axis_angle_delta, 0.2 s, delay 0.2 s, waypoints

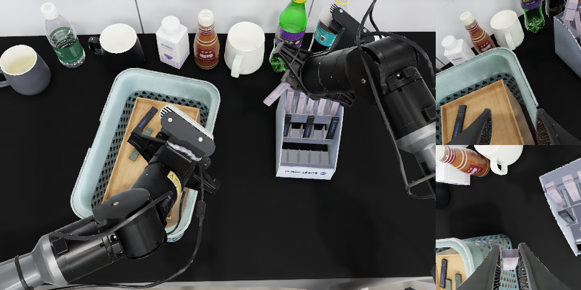R 368 -148 270, 48 26 -84, -39 -80 -47, 13. L 272 26 253, 74 -28 -62, -53 -80 -27, 36. Camera -5 4 856, 40 -3 -91, -6 -100 1

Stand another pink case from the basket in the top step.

right position: 3.1 -6.5 -6.0; rotation: -0.89 -0.27 0.36 29.6; gripper: 0.8
left position: -7.2 5.6 -2.8; rotation: -0.44 0.68 0.59 36.3; gripper: 3.7
